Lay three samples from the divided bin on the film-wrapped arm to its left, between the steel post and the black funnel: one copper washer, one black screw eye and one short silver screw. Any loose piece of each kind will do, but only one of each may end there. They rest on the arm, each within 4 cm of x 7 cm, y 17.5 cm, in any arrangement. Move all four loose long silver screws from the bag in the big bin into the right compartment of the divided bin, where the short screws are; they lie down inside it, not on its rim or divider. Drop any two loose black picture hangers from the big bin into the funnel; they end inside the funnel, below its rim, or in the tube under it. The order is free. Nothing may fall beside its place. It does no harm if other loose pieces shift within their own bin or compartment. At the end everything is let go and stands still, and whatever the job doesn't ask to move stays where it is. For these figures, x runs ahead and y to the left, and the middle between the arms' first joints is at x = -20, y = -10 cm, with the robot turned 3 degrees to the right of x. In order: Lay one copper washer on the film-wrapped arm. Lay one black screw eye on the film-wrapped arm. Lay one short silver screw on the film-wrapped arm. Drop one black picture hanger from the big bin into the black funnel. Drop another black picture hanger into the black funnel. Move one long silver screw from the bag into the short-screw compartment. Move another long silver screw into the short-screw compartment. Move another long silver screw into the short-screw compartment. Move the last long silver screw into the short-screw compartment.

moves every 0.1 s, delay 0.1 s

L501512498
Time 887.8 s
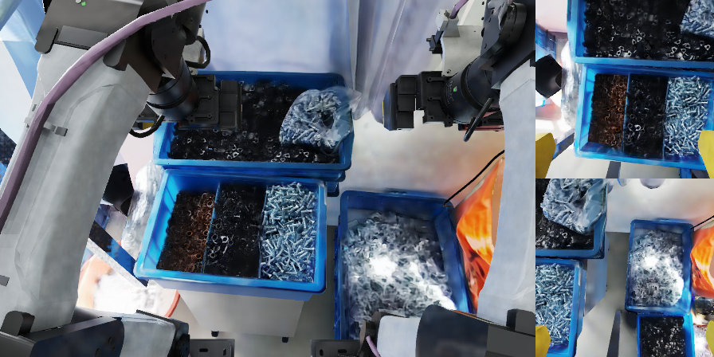C557 R555600341502587549600498500094 L472602341498589545600501503095

L502524495499501501500
L502536492498502501500
L502536493500502501500
L504533495503503500500
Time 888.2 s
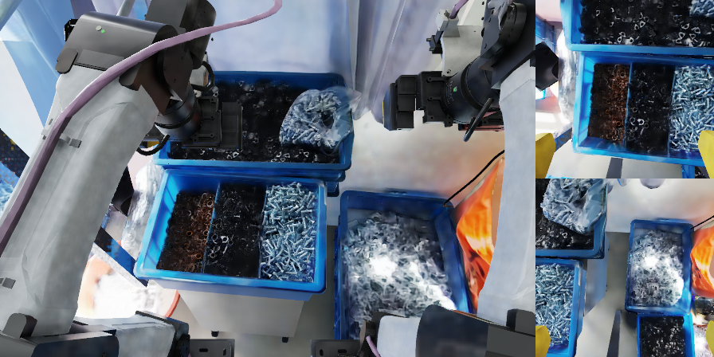C557 R555600341502587549600498500094 L472615337497592539600503501095

L505533496504503500500
L505534497504503501500
L505533498503503501500
L504523501504502501500
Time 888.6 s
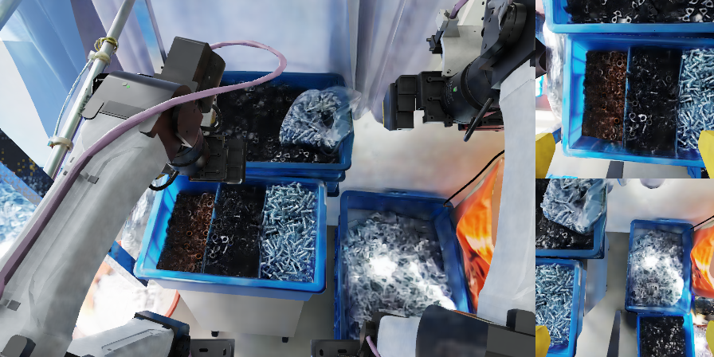C557 R555600341502587549600498500094 L473627333497593537600504498095

L503518503504501501500
L502515503505501501500
L501516501504501501500
L500514500503501501500
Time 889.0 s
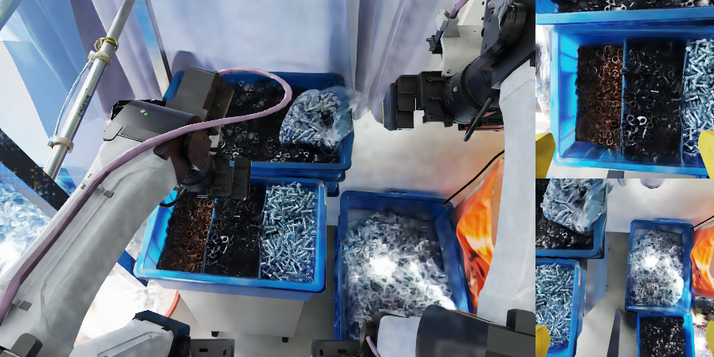C557 R555600341502587549600498500094 L474635333498593538600504496095

L500510500503500501500
L501507501503500501500
L500506500503500501500
L500506500
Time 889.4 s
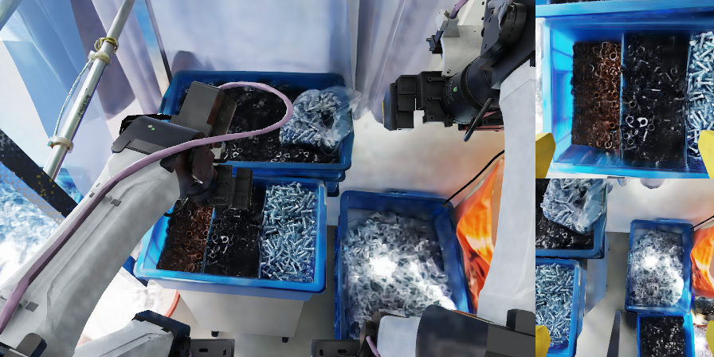C557 R555600341502587549600498500094 L474639332498593538600505495095

L499506500
L499506499502500501500
L499504500
hold
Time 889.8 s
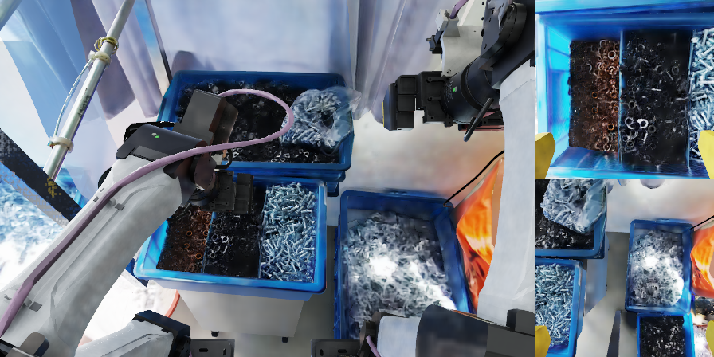C557 R555600341502587549600498500094 L474642332498593538600505495095

hold
L499498500
L499498500
hold
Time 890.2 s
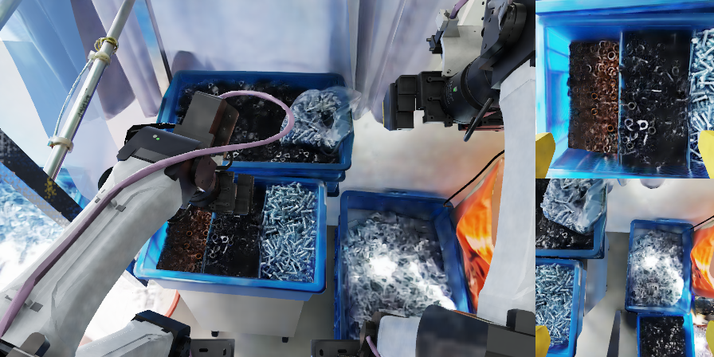C557 R555600341502587549600498500094 L474641332498592539600505495095

hold
hold
hold
hold
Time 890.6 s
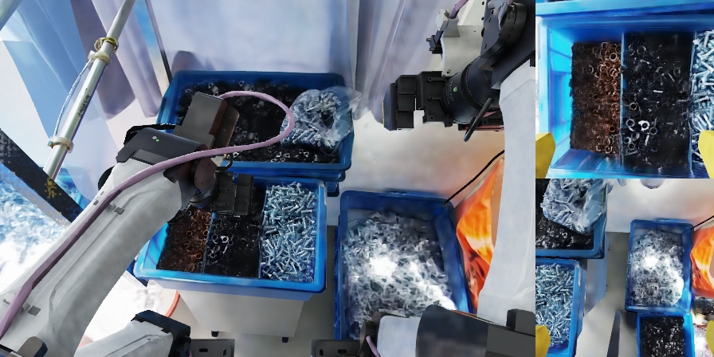C557 R555600341502587549600498500094 L474641332497592539600506495095

hold
L496509499497500499495
L492518498494500499495
L487530496490501499492
L485538496487501499492
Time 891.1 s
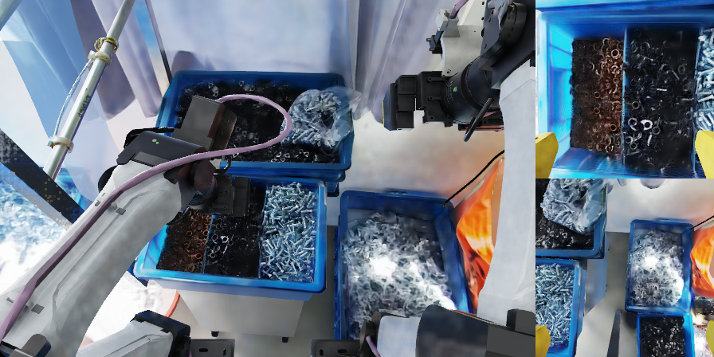C557 R555600341502587549600498500094 L472645331496593536600506497088

L489533498489503498492
L491533498489504497492
L490533499489504496492
L490532499489504497492
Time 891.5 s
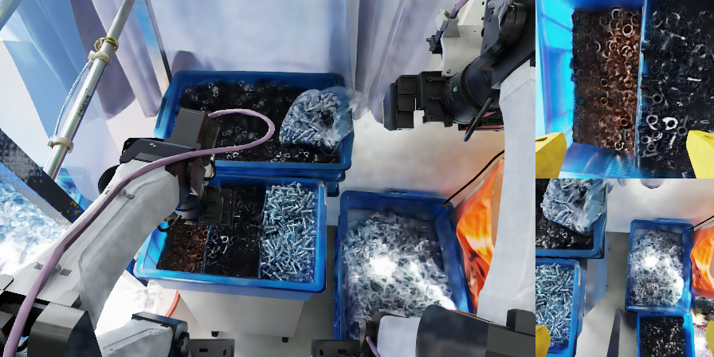C557 R555600341502587549600498500094 L466656330495597525600506497076

L489536497488504497492
L490534498489504497492
L490533498489503496492
L494522499492503496492
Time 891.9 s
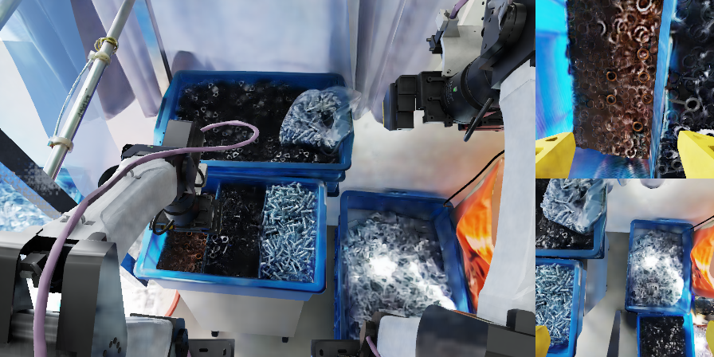C557 R555600341502587549600498500094 L461667329495599512600505497065

L496518499493503496492
L497516498494503496492
L496518496493503497492
L496518495493502497492
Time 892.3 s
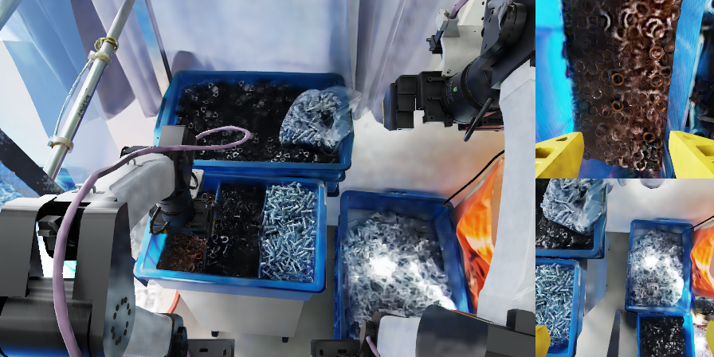C557 R555600341502587549600498500094 L459672330496600507600504496053

L498515495494502497492
L498513495494502497492
L498512495494502496492
L498512495494501496492
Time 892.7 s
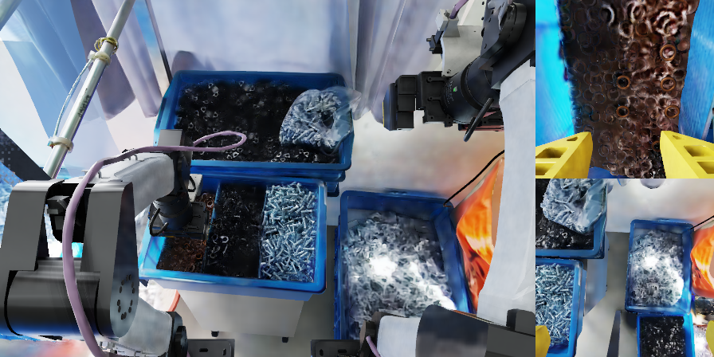C557 R555600341502587549600498500094 L458675329496600504600504495042

L498512494494501496492
L500510494495501497492
L501507494495501497492
L502505494495501497492
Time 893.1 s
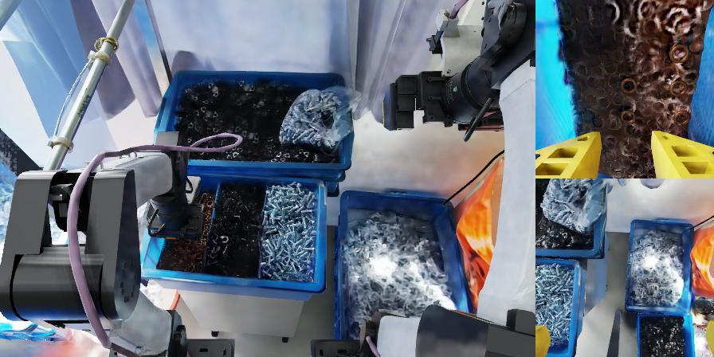C557 R555600341502587549600498500094 L457677329497600503600504495029

L502505494496501497493
L502504494496501497500
L502504494496501497500
L502503494496501497500
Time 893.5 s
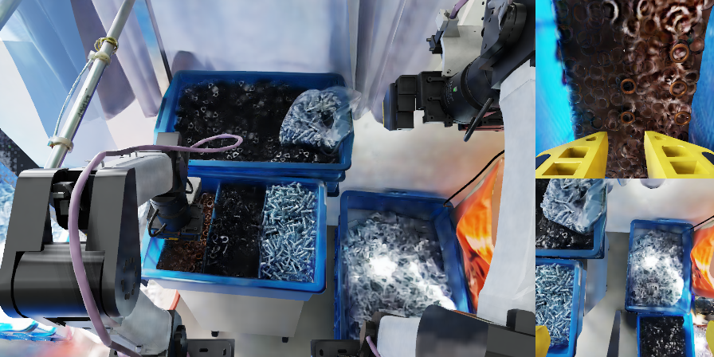C557 R555600341502587549600498500094 L457678329497600502600503494024

L501502496497501498500
L501500498
hold
hold
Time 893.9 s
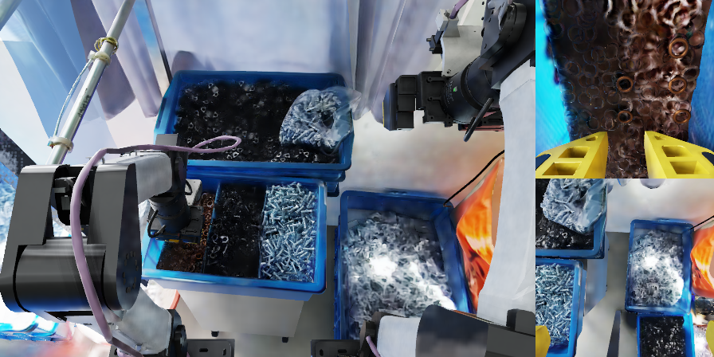C557 R555600341502587549600498500094 L457679328499600500600501493024

hold
hold
hold
hold
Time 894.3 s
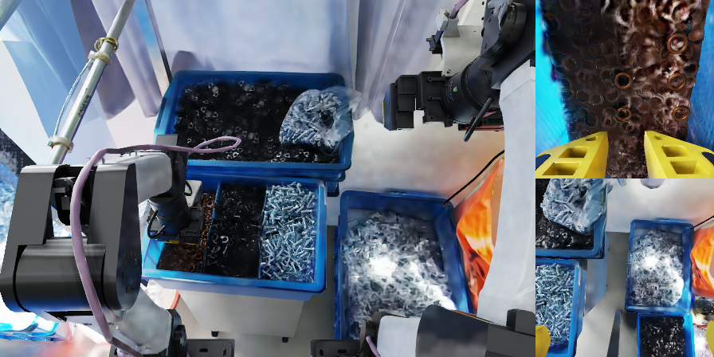C557 R555600341502587549600498500094 L457679328499600499600500493024

L500499502
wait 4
L499506500
L498511500
L498515500
L498515499
L499514498
L499511497
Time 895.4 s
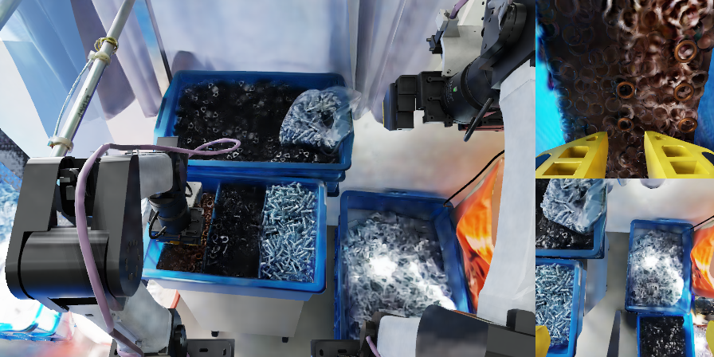C557 R555600341502587549600498500094 L457682329499600499600500494024

L499511497
L500510497
L500510496
L500509495
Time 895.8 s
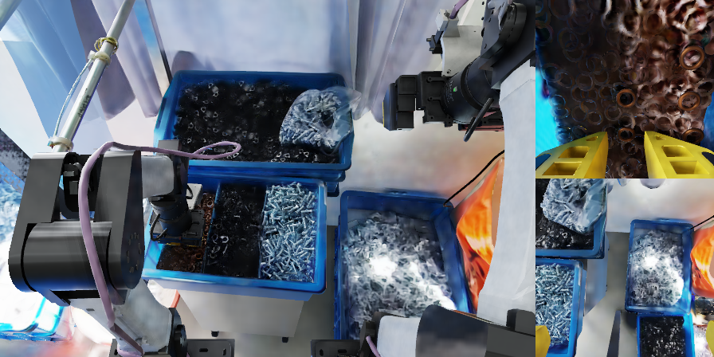C557 R555600341502587549600498500094 L457684329499600499600500494024

L500510494
L500509494
L500508493
L501507492
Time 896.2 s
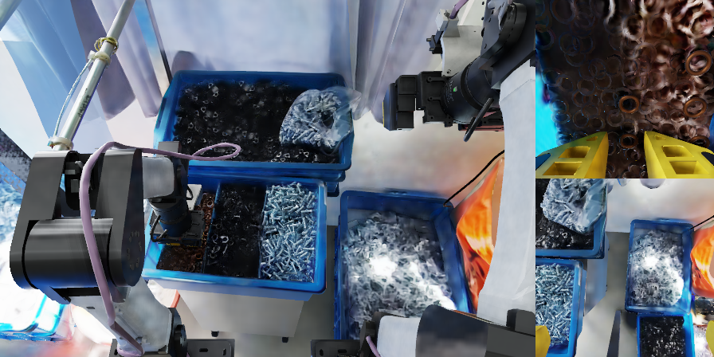C557 R555600341502587549600498500094 L456685329499600500600501494024

L502507492
L502507492
L502506492
L502506492
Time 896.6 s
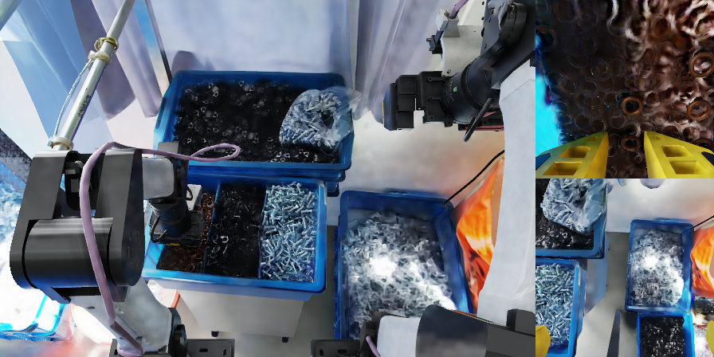C557 R555600341502587549600498500094 L456685329498600501600502494024

L503505492
L504505492498500498500
L504503493498500498500
L504503494498500498500
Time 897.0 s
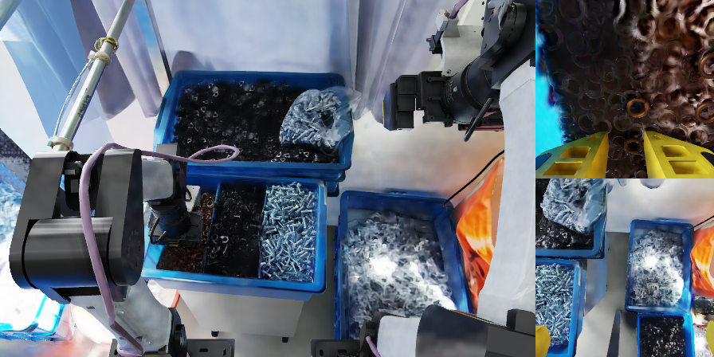C557 R555600341502587549600498500094 L455685329497600502600503494024

L504503494498500498500
L504503494498500498500
L504503494498500498500
L504503494498500498500
L504503494498500498500
L504503494498500498500
L504503494498500498500
L504503494498500498500
L504503494498500498495
L504503494498500498495
L504503493498500497492
L505503494498500497492
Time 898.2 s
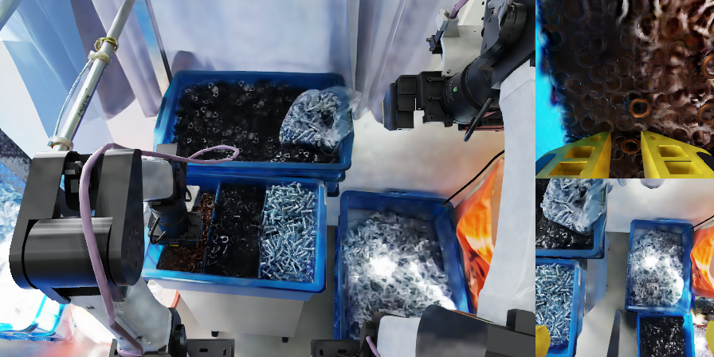C557 R555600341502587549600498500094 L455685329496600502600504494018

L506503494498500497493
L506503494497500497494
L504503494497500498495
L504502494498500498495
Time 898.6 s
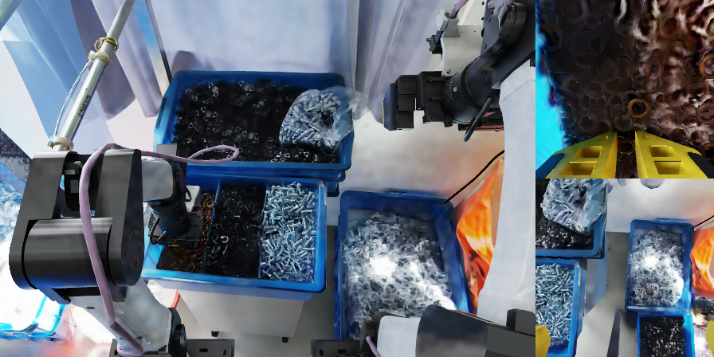C557 R555600341502587549600498500094 L455685329497600502600503494012

L504502494498500498495
L504503494497500498506
L504503494497500498500
L504502494497500498500
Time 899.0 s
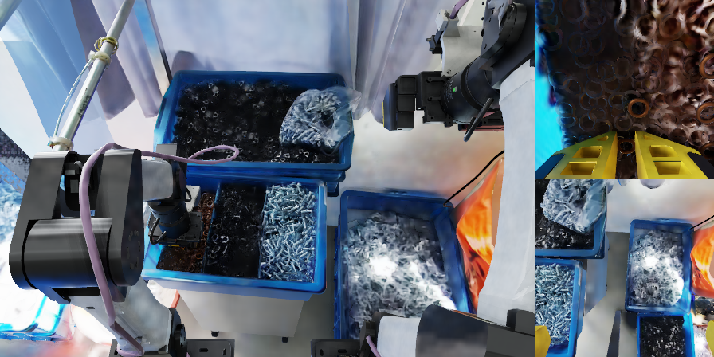C557 R555600341502587549600498500094 L455685329497600502600503494012

L504502494498500498500
L502495497498500498500
L500489500497500498500
L501479500497500498500
L500470502
L497472507
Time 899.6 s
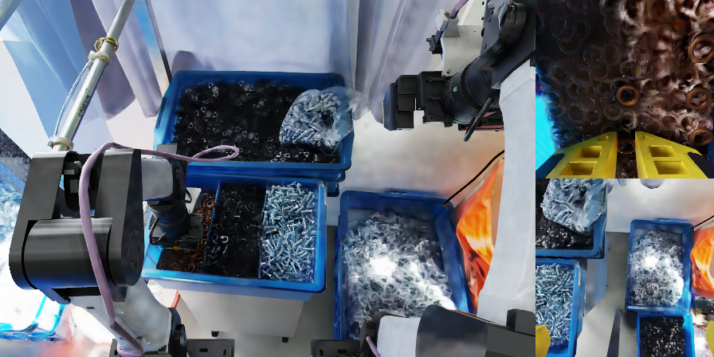C557 R555600341502587549600498500094 L457683327501600497600499494012

L496478507503500502500
L495484507503500502500
L495487509504500502500
L494487511505500503500
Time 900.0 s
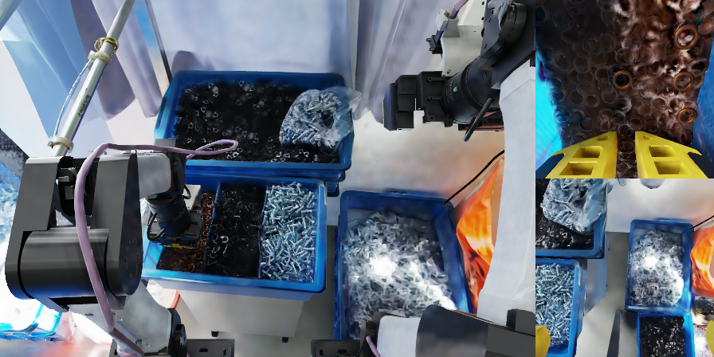C557 R555600341502587549600498500094 L457681326502600495600498494012

L494487512505500503500
L494489511505500503500
L495492508503500503500
L496497503
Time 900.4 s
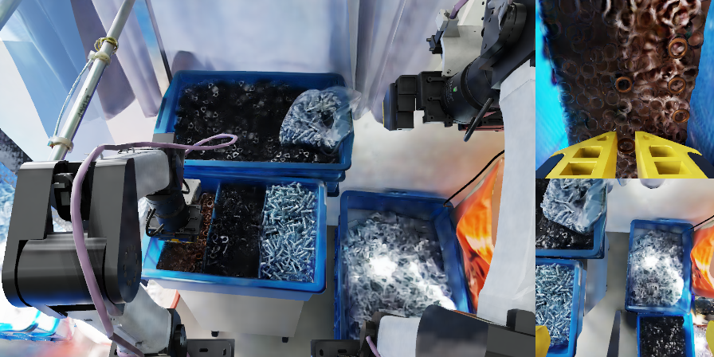C557 R555600341502587549600498500094 L457678329501600499600498494012

L497500500
L498500500
hold
hold
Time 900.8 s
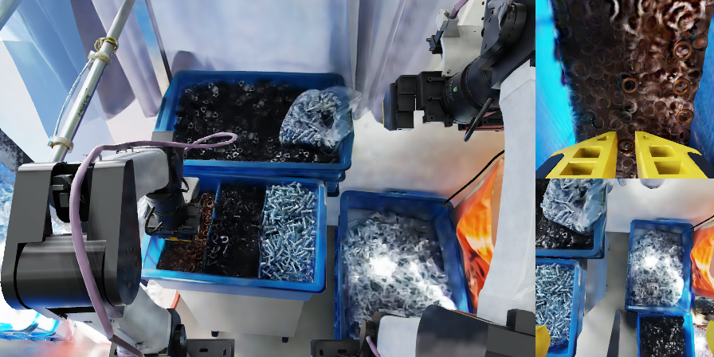C557 R555600341502587549600498500094 L456678329500600499600500494012

hold
hold
L500498501500504500500
L499495501499508500500
L498491500498515501500
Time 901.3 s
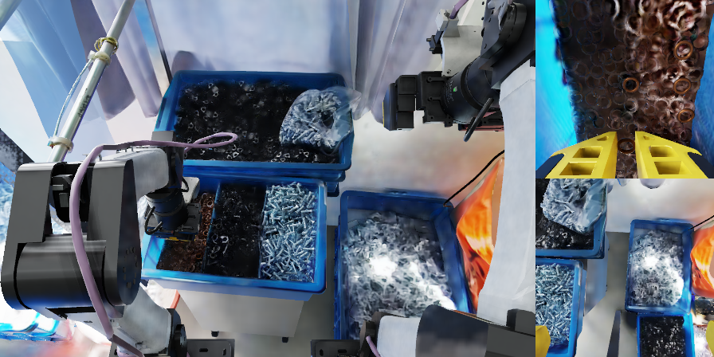C557 R555600341502587549600498500094 L456677330499600499599501489012

L497488499497519502500
L497486497495523503500
L497485496495525503500
L498484495494527503500
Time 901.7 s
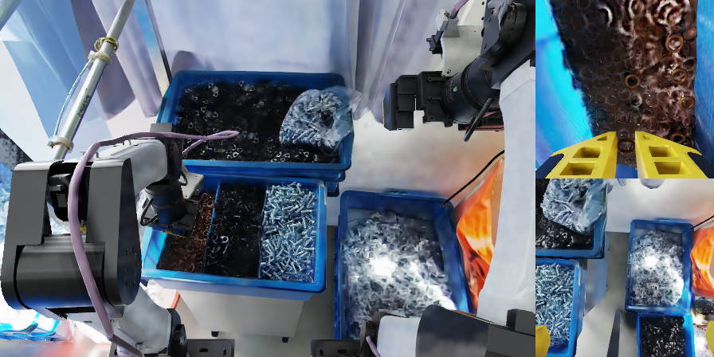C557 R555600341502587549600498500094 L454673331497600497596502473012

L498484494494528503500
L498483494494529503500
L498483494494529504500
L498483495494530504500
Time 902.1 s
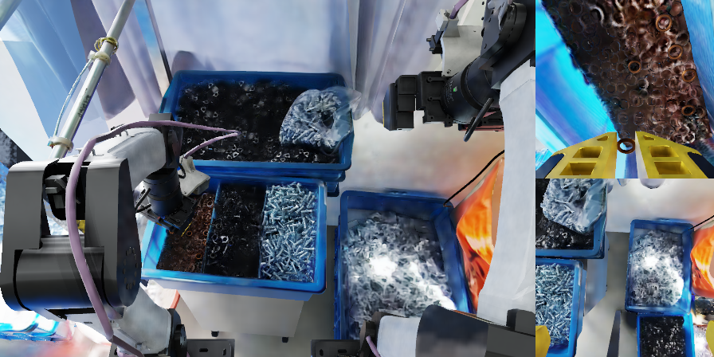C557 R555600341502587549600498500094 L453668330492599494586504449012

L498484495494530503500
L498486496493529503500
L497487496493529503500
L496487497494530503500
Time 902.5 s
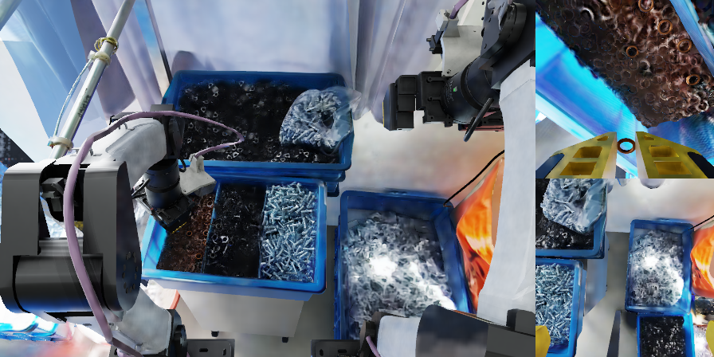C557 R555600341502587549600498500094 L451664331487599492569503428012

L495488497493530503500
L493488499493530503500
L492488501494529504500
L491490502494529503500
